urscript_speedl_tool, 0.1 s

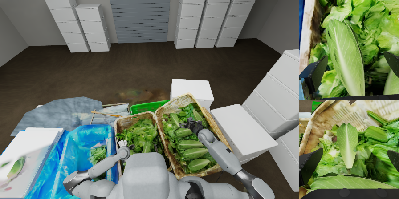R 291 981 634, -24 59 77, 95 -1 30, 100. L -221 1176 469, -6 89 45, 92 -13 38, 86. Camera 1616, -1 73 68, 100 2 0

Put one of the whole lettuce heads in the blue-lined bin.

speedl(in_tool([0.000, 0.000, 0.000, 0.00, 0.00, 0.00]), a=5) # right
rq_move(0) # right
speedl(in_tool([-0.019, 0.006, 0.026, 0.17, -0.31, -0.29]), a=5) # left
rq_move(37) # left
